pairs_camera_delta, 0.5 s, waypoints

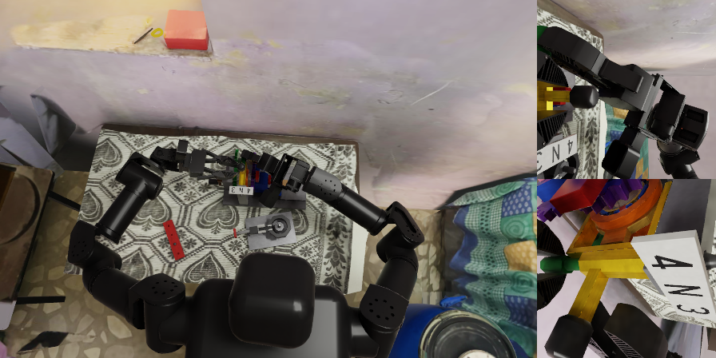R -76 -83 1171, -70 -32 64, -57 -28 -77, 17. L -114 -31 1122, 97 15 20, -8 95 -32, 23. Camera 1243, 1 -32 -95

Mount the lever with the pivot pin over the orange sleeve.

R: position x=+7 y=+4 z=-7 rotation rx=-0.1 ry=+0.2 rz=-0.4 grip=+19 | L: position x=-62 y=+9 z=+37 rotation rx=+1.2 ry=-21.7 rz=+6.5 grip=+16
